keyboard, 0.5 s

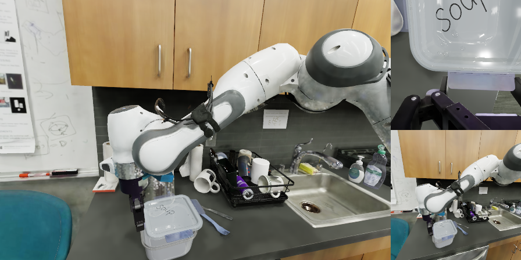R -147 416 483, 7 99 7, 38 4 -92, 77. Camera 670, 1 26 97, 100 -6 0

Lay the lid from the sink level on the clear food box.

> d1 f15 x41
